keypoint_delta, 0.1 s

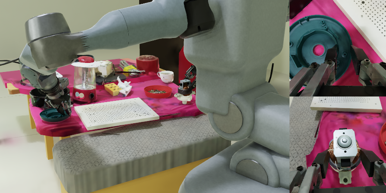R 169 422 1375, -63 70 -34, -48 0 88, 51. L -303 465 1195, 14 83 55, 97 0 -24, 22. Camera 488, 0 31 95, 100 1 0

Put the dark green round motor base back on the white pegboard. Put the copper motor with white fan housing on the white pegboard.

R501501501481501536520502464 L500500500478500505522500495
